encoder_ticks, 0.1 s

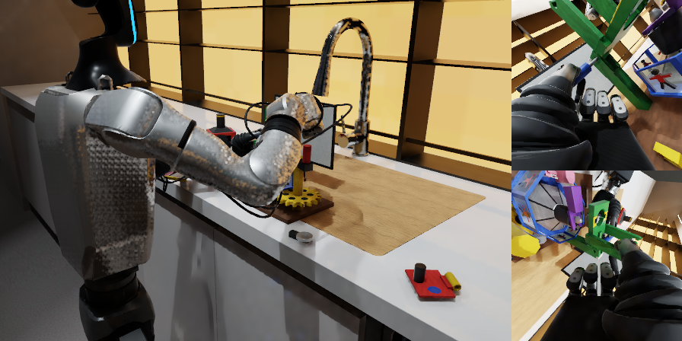R joints -50 -40 22 -1 21 37 24, 387 -26 180, -5 94 -34, -100 -2 7, 17, tips -5 -80 140, -4 -113 142, 3 -82 91, 19 -84 92, 32 -91 85. L joints -27 12 -5 10 -55 19 6, 424 51 132, 46 -58 67, 83 1 -56, 13, tips -1 89 135, -1 117 138, 6 89 85, 19 95 84, 32 100 78. Camera -221 -670 378, 60 73 -33, 77 -64 0
1479,1592,2299,2042,2292,2471,2321,17,-5,-80,140,-4,-113,142,3,-82,91,19,-84,92,32,-91,85,1741,2186,1992,2167,1417,2268,2112,13,-1,89,135,-1,117,138,6,89,85,19,95,84,32,100,78

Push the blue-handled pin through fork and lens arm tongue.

1479,1592,2298,2042,2292,2471,2321,0,-5,-80,141,-4,-112,141,3,-82,91,19,-84,92,32,-91,85,1737,2169,1980,2170,1435,2255,2123,0,-1,88,135,-1,117,138,6,89,85,19,95,84,32,100,78
